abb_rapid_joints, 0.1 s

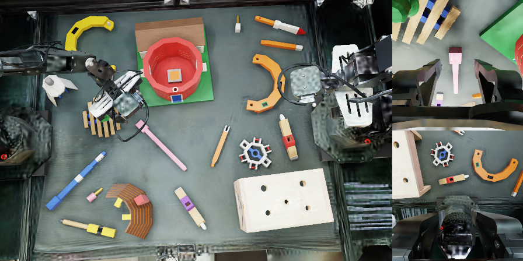R joints -2 -40 26 0 102 -1, 1 -320 273, 0 0 -100, 100 0 0, 42. L joints 26 4 39 -40 45 101, 60 132 51, -35 -33 -87, 68 -73 0, 46. Camera -191 -26 901, 23 -2 -97, -5 -100 0
T_ROB_R: MoveAbsJ [-1.8,-39.6,26.5,0.5,101.7,-0.9], vmax, fine, tool0;
T_ROB_R: g_MoveTo 41.9;
T_ROB_L: MoveAbsJ [26.0,4.1,39.3,-39.9,44.6,100.8], vmax, fine, tool0;
T_ROB_L: g_MoveTo 45.8;

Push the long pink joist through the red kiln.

T_ROB_R: g_MoveTo 40.9;
T_ROB_L: MoveAbsJ [26.0,3.3,40.3,-40.6,44.5,101.2], vmax, fine, tool0;
T_ROB_L: g_MoveTo 47.1;
